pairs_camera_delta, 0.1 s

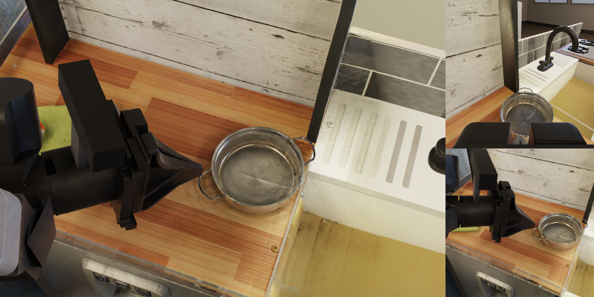R -32 24 624, 89 -23 40, 41 78 -48, 0. Camera 596, 0 -50 -86

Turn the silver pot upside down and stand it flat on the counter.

position x=-1 y=-10 z=-12 rotation rx=+0.0 ry=-1.8 rz=+2.2
